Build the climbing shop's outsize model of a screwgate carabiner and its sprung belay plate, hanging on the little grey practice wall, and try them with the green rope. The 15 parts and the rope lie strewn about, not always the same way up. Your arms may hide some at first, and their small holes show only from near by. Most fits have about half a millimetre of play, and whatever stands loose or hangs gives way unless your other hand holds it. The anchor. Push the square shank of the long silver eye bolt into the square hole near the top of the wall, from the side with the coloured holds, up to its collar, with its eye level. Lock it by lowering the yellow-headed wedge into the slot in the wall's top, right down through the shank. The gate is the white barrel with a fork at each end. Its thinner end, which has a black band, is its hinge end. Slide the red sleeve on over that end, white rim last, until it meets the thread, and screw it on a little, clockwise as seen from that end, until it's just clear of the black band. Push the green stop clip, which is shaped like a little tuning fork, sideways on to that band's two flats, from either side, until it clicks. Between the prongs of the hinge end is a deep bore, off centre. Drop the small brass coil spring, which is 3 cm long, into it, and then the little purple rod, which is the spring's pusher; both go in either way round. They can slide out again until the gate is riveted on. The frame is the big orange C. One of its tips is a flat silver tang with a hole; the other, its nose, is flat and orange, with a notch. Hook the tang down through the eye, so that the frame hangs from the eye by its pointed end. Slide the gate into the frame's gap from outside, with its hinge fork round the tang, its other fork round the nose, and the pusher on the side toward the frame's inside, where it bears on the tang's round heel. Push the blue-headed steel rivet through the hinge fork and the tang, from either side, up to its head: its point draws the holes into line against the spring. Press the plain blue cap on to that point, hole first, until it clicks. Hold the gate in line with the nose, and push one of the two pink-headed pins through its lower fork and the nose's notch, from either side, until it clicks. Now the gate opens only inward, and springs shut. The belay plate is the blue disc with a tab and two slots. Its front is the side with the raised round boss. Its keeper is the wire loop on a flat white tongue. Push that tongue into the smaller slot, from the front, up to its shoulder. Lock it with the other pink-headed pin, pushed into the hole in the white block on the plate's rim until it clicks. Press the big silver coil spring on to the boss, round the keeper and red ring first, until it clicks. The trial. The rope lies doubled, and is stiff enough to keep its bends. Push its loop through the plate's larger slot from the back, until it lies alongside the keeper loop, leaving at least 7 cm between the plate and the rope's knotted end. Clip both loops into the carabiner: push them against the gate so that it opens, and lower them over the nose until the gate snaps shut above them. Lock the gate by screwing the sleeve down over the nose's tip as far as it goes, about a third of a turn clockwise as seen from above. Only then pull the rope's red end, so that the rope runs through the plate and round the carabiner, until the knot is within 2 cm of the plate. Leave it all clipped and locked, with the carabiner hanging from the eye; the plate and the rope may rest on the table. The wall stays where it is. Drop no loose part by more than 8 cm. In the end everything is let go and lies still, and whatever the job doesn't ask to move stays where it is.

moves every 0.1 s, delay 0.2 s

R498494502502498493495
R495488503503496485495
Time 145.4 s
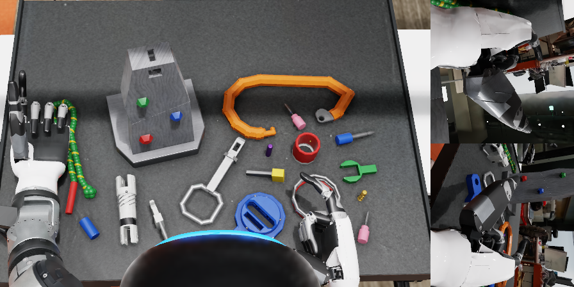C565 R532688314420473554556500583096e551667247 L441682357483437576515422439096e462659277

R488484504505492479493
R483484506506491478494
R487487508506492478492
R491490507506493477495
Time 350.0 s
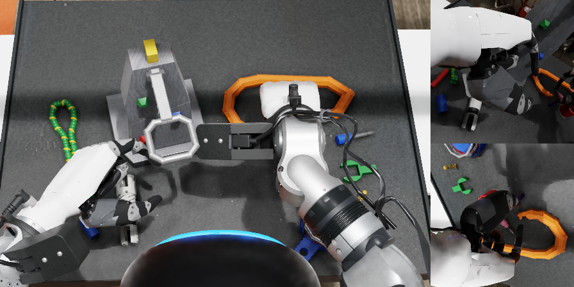C565 R528701349489599501505500600034e551652284 L489679320590540514504525403037e449662244

R492502505500503502500
R492501505500503503500
R491498507501502502500
R494495507
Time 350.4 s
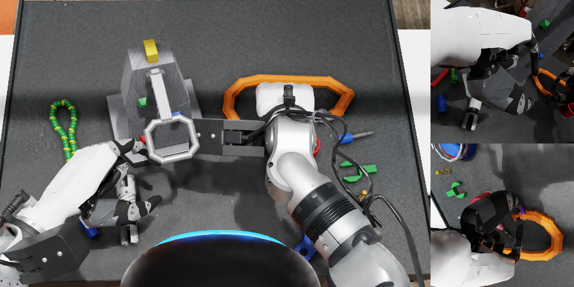C565 R526704349487599499510502599034e548652284 L489679320590540514504525403037e449662244

R494493507
R496492506
R495492506
R495492506
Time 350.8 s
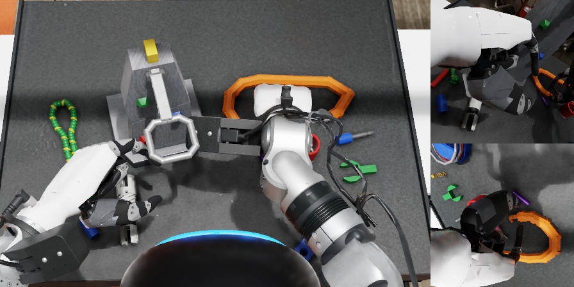C565 R526705350486599499512502599034e547652285 L489679320590540514504525403037e449662244

R495492506
R495492506
R495492506
R495492506
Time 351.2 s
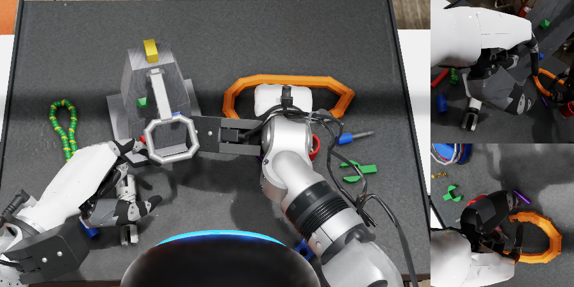C565 R526705350486599499512502599034e546652285 L489679320590540514504525403037e449662244

R495492506
R495492506
R495492506
R495494505
R496496503
R498498501
hold
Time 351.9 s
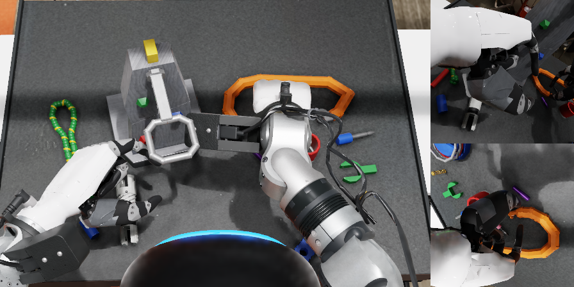C565 R525703351486599501511501599034e546651285 L489679320590540514504525403038e449662244

R498499501
hold
R498504502500499500495
R498509503500499501495
R498510503
R498509502
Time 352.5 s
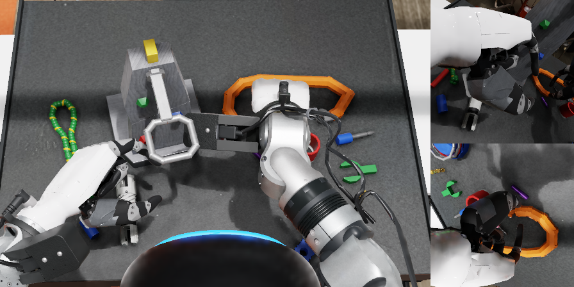C565 R525704352485599501511500599029e545651286 L489679320590540514504525403038e449662244

R498507502
R498507501
R498507501
R497508501
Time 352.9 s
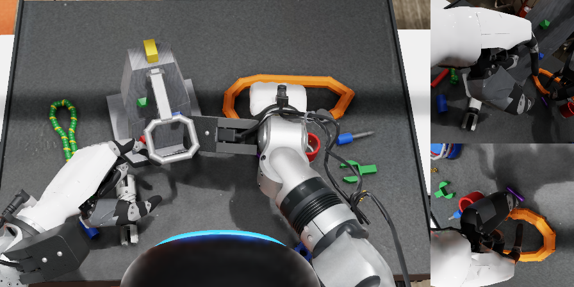C565 R525707352485599501511501599029e543651286 L489679320590540514504525403038e449662244

R498506501
R499504500
R499502499
R499501498
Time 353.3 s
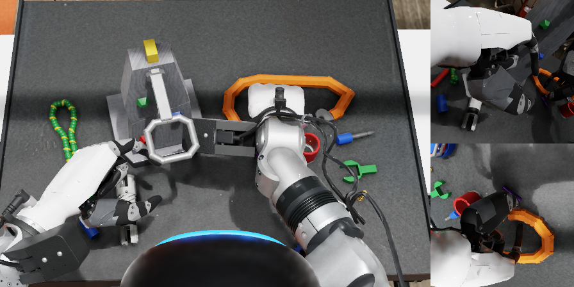C565 R524709353485599502511500599029e542650286 L489679320590540514504525403038e449662244

R499501498
R498501498
R499501499
R499501499
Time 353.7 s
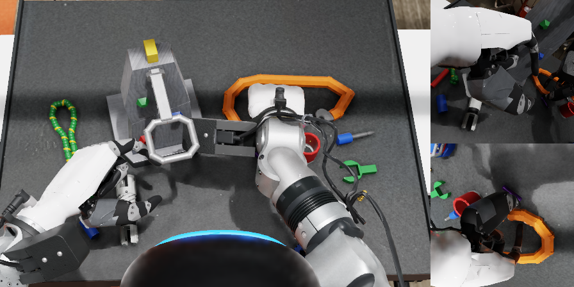C565 R524709353484599502511500599029e542650286 L489679320590540514504525403038e449662244

R499502498
R499501499
R499501499500500500475
R499501498500500500475
R499501499500500500490
R499501499500499500490
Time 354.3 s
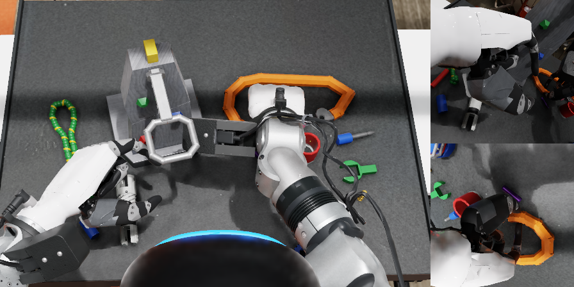C565 R524709353484599502511500599016e542650286 L489679320590540514504525403038e449662244

R500501499500499499490
hold
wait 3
R499492499
R499483499
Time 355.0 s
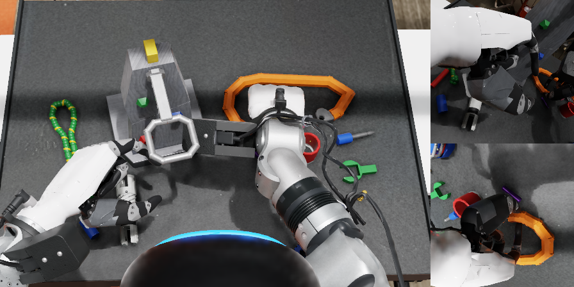C565 R524709352484599502511500599016e543651286 L489679320590540514504525403038e449662244

R500476501
R500472504
R500472503
R501471503
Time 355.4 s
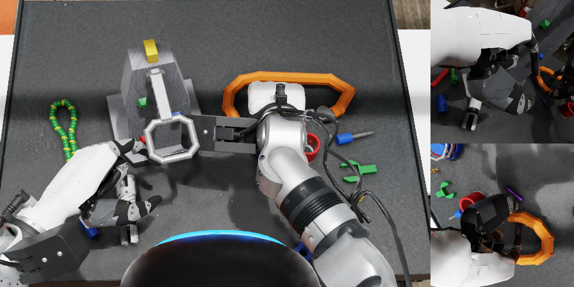C565 R524705351484599500510501599016e545651286 L489679320590540514504525403038e449662244

R500469505
R500468506
R500477505
R501486505
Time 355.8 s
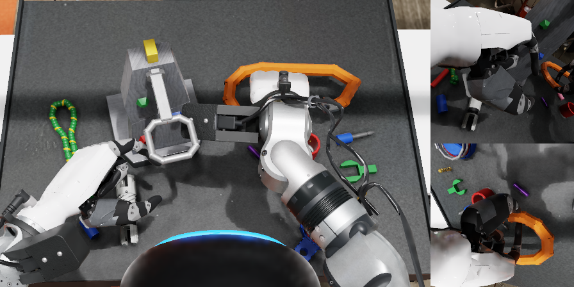C565 R524696351485599499510502600016e548649287 L489679320590540514504525403038e449662244

R501492505
R502494505
R502494505
R502493506
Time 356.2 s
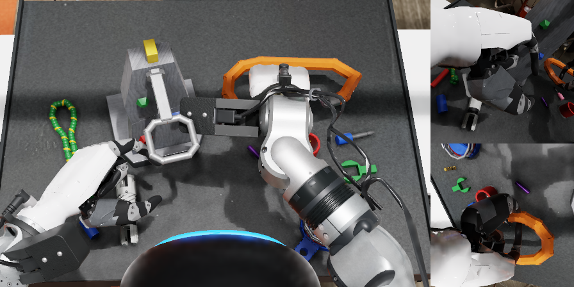C565 R523694351485599499509502600016e548649287 L489679320590540514504525403038e449662244

R502493506
R502494505
R502494505
R502493506
R502494506
R502494505
R502494505
R502494505
R502494505
R502494505
R502494505
R502495505
R501496504
R501497503
R501498502
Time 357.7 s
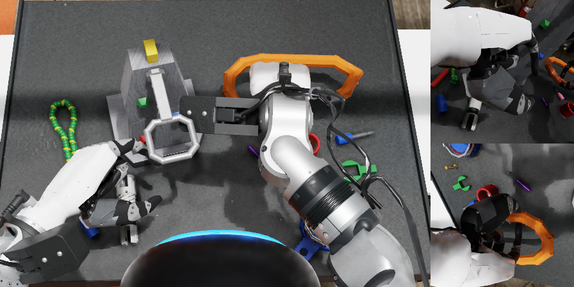C565 R523693352485599501510501600016e549648287 L489679320590540514504525403038e449662244

R501498502
R501498502
R506489491500502506490
R511479481499503513490
R512475479499503515490
R503473478499501519490
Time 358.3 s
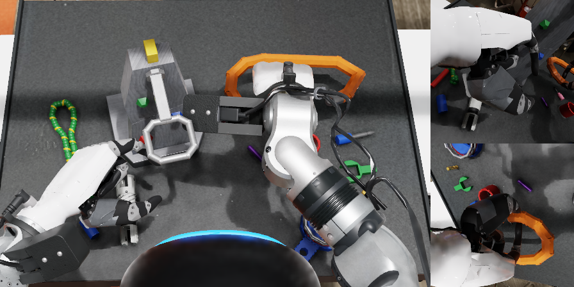C565 R527690349481598500512502599016e552649286 L489679320590540514504525403038e449662244

R501474475498502521490
R504474474497503524490
R503473476498503525490
R502474477498503525490
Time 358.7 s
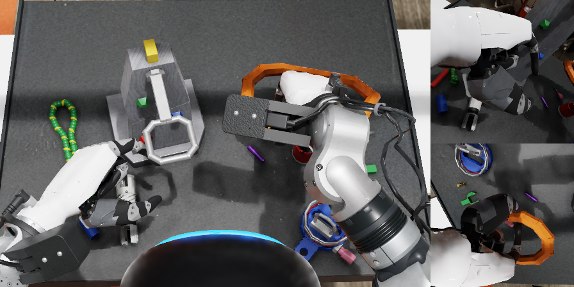C565 R530682341460592499514507599016e562651279 L489679320590540514504525403038e449662244

R501475478498503525490
R501476479498504524490
R501478480497504524490
R500480480497503524490
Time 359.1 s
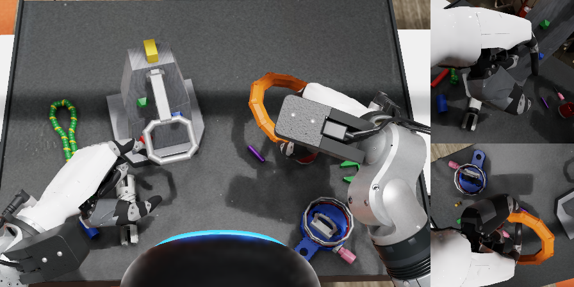C565 R530674333437577498515515598016e566654272 L489679320590540514504525403038e449662244

R498481480497503525490
R497483481497503525490
R496484482498503524490
R495486483497502524490
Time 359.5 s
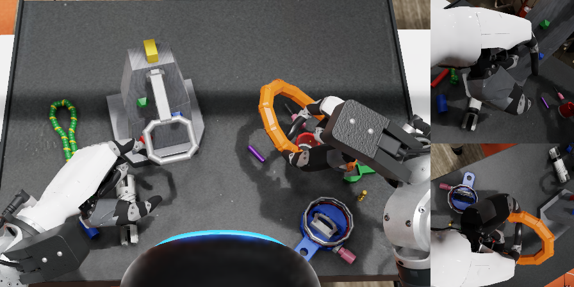C565 R530668327418558500515522596016e567658265 L489679320590540514504525403038e449662244

R494487482497502524490
R493488483497502524490
R491489483497502524490
R489490484497501524490
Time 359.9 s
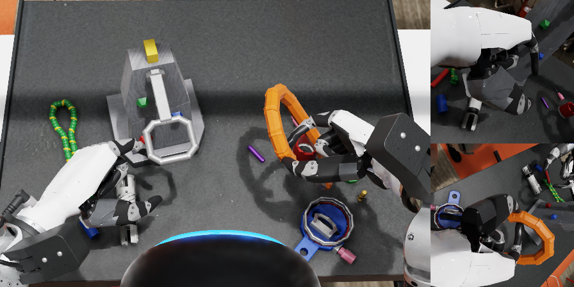C565 R529664322406533503513529595016e563662260 L489679320590540514504525403038e449662244

R488492484497501524490
R487493485497501524490
R486493486497500524490
R484494488498500524490
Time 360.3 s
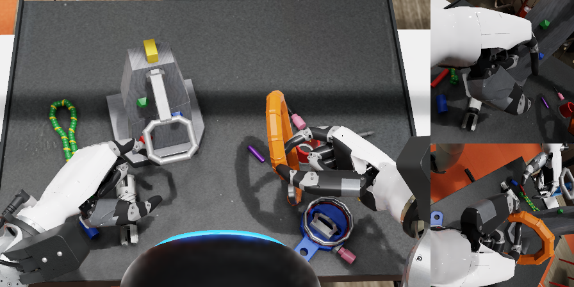C565 R527661319401507508510535593016e556665254 L489679320590540514504525403038e449662244

R483496488498500525490
R487498490498499517490e487503486 Le500500500
R486498491499499517490
R488497493499498511490e495500490 Le500500500
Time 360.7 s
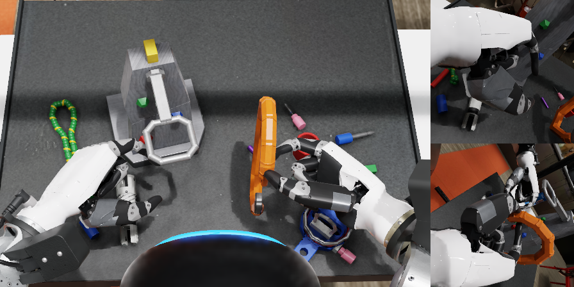C565 R523660317402483512504540592016e549667250 L489679320590540514504525403038e449662244

R487497492500497510490e498500491 Le500500500
R493497493500496504490e507499493 Le500500500
R486497491499497512490
R487497492499497512490e494500491 Le500500500
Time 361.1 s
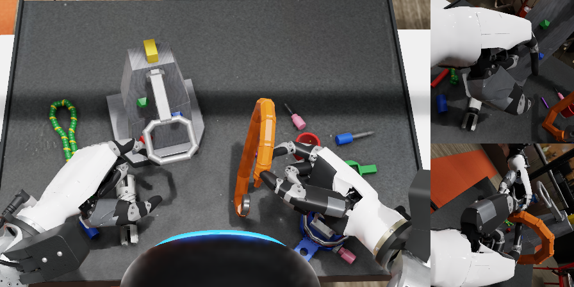C565 R522660317404477514504540591016e547667248 L489679320590540514504525403038e449662244

R489497492500497510490e498500491 Le500500500
R493496493501497505490e507499493 Le500500500
R493496493501497505490e507499492 Le500500500
R486497492499498512490 L488498491498504503500
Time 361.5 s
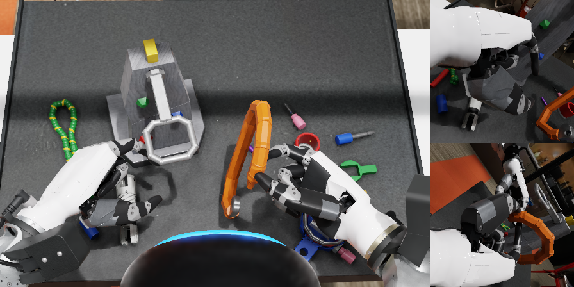C565 R521660316405471515502541591016e547667246 L489679320590540514504525403038e448662244

R487497493499497512490e494500492 L488498491498504503500e490493498
R489496493500497510490e498500493 L492497494499503501500e493495498
R494496494501497505490e506499494 L501496499e500500500
R488496493500498511490 L491496493498503502500
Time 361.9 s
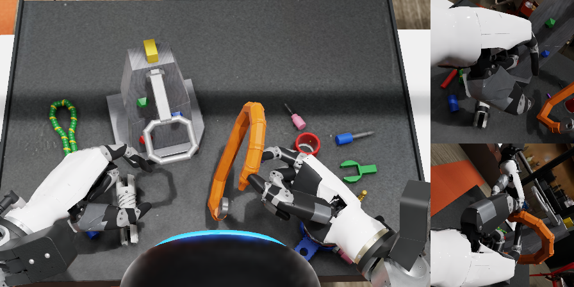C565 R519660316407465516499542591016e546667244 L486679318590543510500523403038e446660243

R488496493499498511490e496499492 L490497493498503503500e493494498
R489497493499498511490 L490496494499502502500
R493496493500498507490e501499493 L496496498500501500495e497498499
R494496493500498507490e503499493 L497497499500501500495e498498500
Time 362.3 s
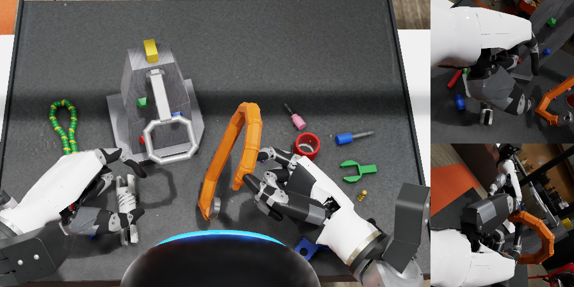C565 R517660316409461516498543590016e547667243 L484679316589546507497521402038e444659243

R495495493501498506490e507498493 L499498500e499499500
R495495493501497506490e508498494 L499498501e499500500
R487497494500499513490 L492502497498504503500
R487497494499499513490e493500493 L492502497498504503500e494495504
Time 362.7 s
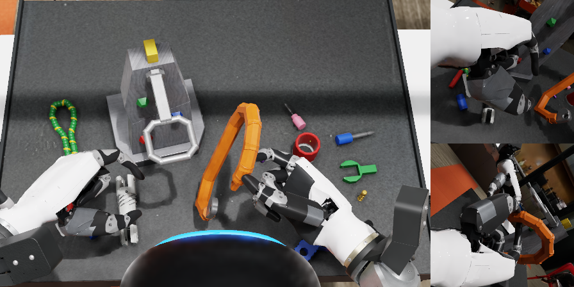C565 R517661316410459516497542591016e548667242 L484679315589546506496520402038e444659243

R490497494499499511490e498499494 L494502499499502502500e496497503
R495496494500498505490e507498495 L498499501e499500500
R490497495499499512490 L493502499498503503500
R490497494499499512490e495500495 L493502499498503503500e495496504
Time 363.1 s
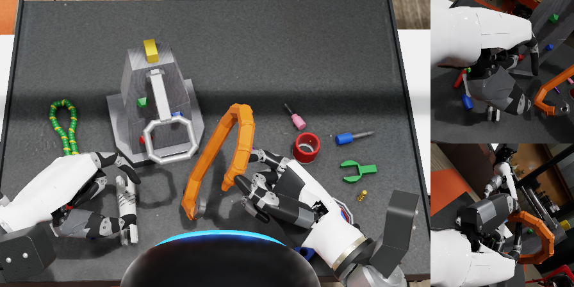C565 R515661316413454517495543590016e548667241 L482680314587549501492518402038e442658244

R491497494499499512490 L493502498498503503500
R495497494500499507490e502499495 L497501499e499499501
R492498496499500510490 L498504502498502501500
R492498496499499509490e499499497 L498504503e500500505
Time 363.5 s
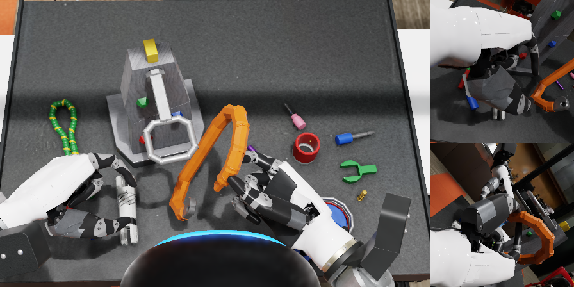C565 R513661316416448518493543590016e547667241 L480681313585552497487515402038e441657245

R494497495499499508490e501499496 L499503501e500500503
R493498496500499508490 L498505501499501502500
R494496496500499508490e500500497 L498503502e499499503
R492498497499500509490 L498506502499502503500
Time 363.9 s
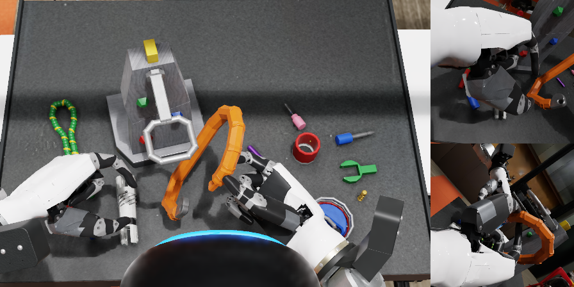C565 R511662316418445518491543590016e548667241 L481682314585552495486514402038e441657246

R494496496500499508490e501499498 L498505502e499499504
R492496497500500509490 L498506502499501502500
R492498497500499509490 L498507502498502502500
R493497497499500509490e496500499 L497505502e500499505
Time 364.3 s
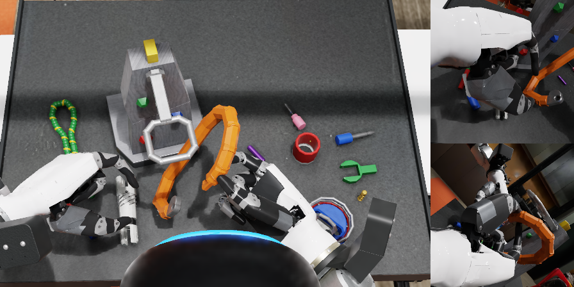C565 R510663317420443519490543590016e547667241 L481683314584553493483513402038e441657248

R493497497499499509490 L497506502499501503500
R494496496500499508490e499500498 L497504502e500499503
R494498497500500508490 L498505503499501502500
R494497497500500508490 L498504503
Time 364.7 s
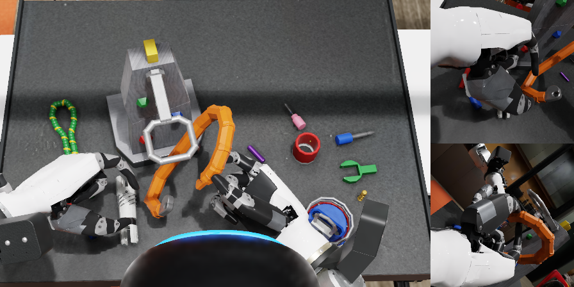C565 R508664317423439520489543589016e547667242 L481685314583555490481511402038e441657249

R495496497500500507490 L497503502
R496495496500499506490 L498502501
R497495495500499506490 L498500501
R498495495500499506490 L498500502
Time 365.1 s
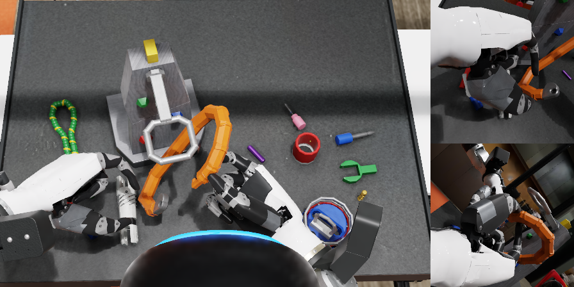C565 R507664318424438520489543590016e546667243 L481686315583555489480510402038e441657250

R498495495500499506490 L498499502
R498495495500499506490 L498499502
R498495495500499505490 L498500501
R498494495500499505490 L498499501
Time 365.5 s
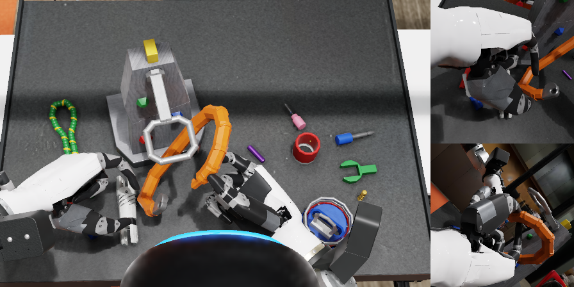C565 R507665318424438520488543589016e546667243 L481686315583555489480510402038e441657251

R498494496500499505490 L498499502
R498494496500499505490 L498499502
R498494496500499505490 L498500501
R498494495500500505490 L498500501
R498494495500500505490 L498500502
R498494495500499505490 L498500502
R498495495500499505490 L498500501
R498495495500499505490 L498499501
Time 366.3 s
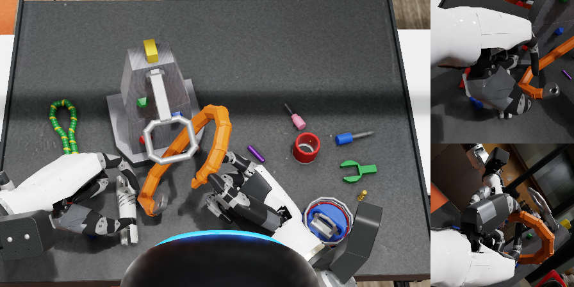C565 R507664318424438520488543589016e546667242 L481686315582555489480510402038e441657251

R497495495500499506490 L498499502
R497495495500499506490 L498499502
R498495495500499505490 L498499502
R498495495500499505490 L498499501
R498494495500499505490 L498499501
R498494495500499505490 L498499502
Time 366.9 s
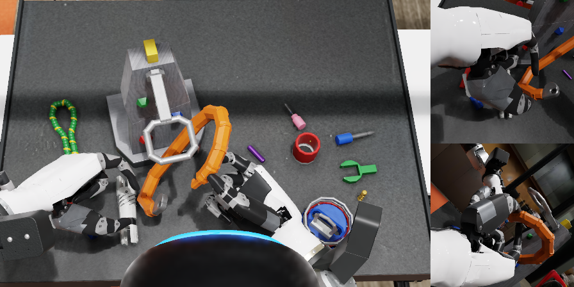C565 R507664318424438520488543589016e546667242 L481686315582555489480509402038e441657251

R498494495500499505490 L498499502
R498495495500499505490 L498499502
R498495496500499505490 L498499502
R498496496500499504490 L498499502
R498496496500500504490 L498499501
R498496496500500504490 L498499501
R499496497500500504490 L499499501
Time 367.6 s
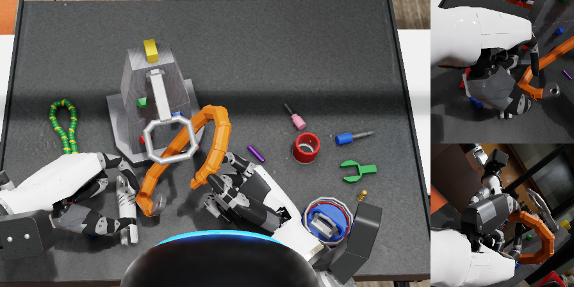C565 R507664317425437520487543589016e546667242 L481686315582555489480510402038e441657251

R499496497500499503490
R499497497500499503490
R499497497500500503490
R499496497500500503490
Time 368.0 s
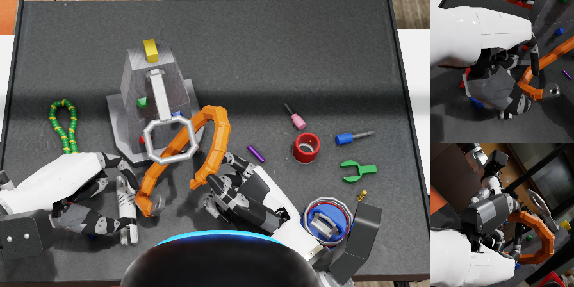C565 R507664317425436520487543589016e546667242 L481686315582555489480510402038e441657251

R499496497500500503490
R499497497500500503490
R498498497500499503490
R499498497500499503490
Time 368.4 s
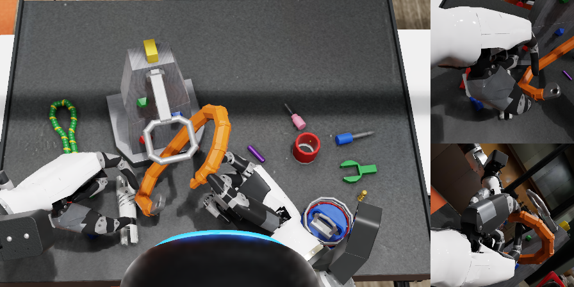C565 R507664317426436520487543589016e546667242 L480686315582556489480510402038e441657251

R499498497500499503490
R499498497500500503490
R499498497500500503490
R499498497500500503490
R498498497500499503490
R498498497500499503490
R499499497499499503490
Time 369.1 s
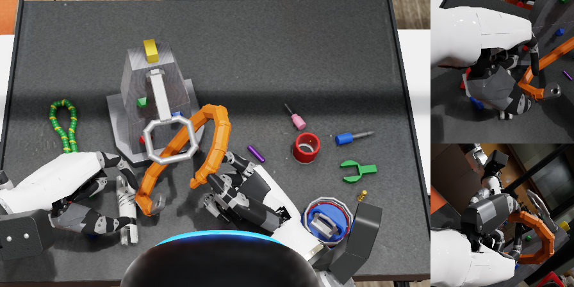C565 R507663317426436520487543590016e546667242 L480686315582556489480510402038e441657251

R499498497500500503490
R499498497500500503490
R498498497500500503490
R498498497500499503490
R498498497499499503490
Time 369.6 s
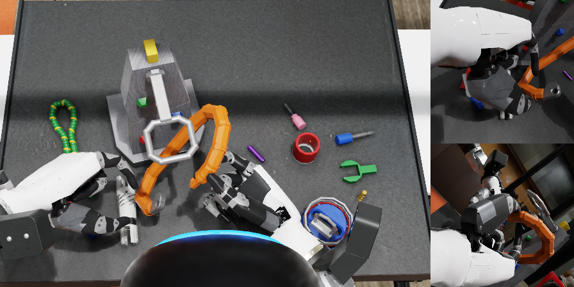C565 R507663317426436520487542590016e546667242 L480686315582556489480510402038e441657251

R499499496499499503490
R499498496500499503490
R499498497500500503490
R499497497500500503490
R499498497500500503490
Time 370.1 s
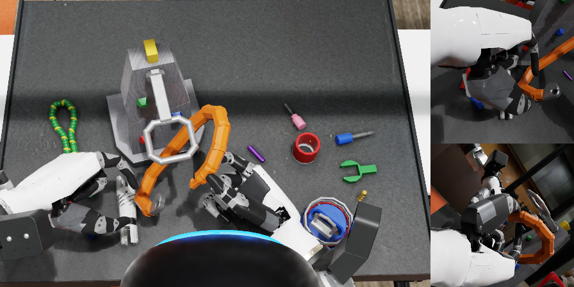C565 R507663317426436520487542590016e546667242 L480686315582556489480510402038e441657251

R499498497500500503490
R499498497500500503490
R499498497499499503490
R499498497499499503490
R499498497499499503490
R499498497
R499498497
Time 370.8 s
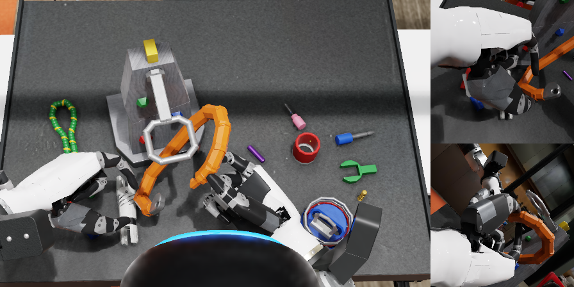C565 R507663317426436520487543589016e546667242 L480686315582556489480510402038e441657251

R499498497 L505504500
R499498497 L509508500499500500500
R499498498 L512510499498500500500
R499499499 L512509499
L510506499
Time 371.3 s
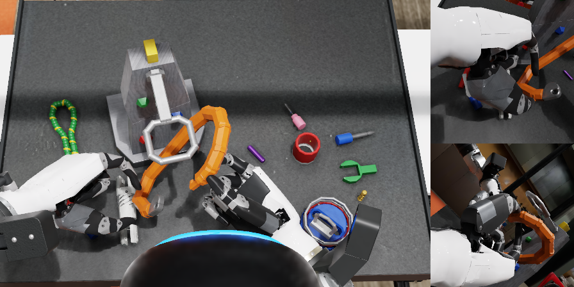C565 R507663317427435520486543589016e546667242 L482688315582556489481509402038e442658251

L510505499
L508504499499500499500
L508504499
L508504499
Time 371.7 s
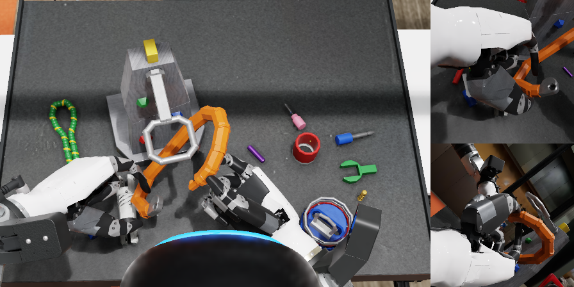C565 R507663317427434520485543589016e546667242 L485690315582556489481508402038e443659251

L508504498
L506503498
L505502499
L504501499
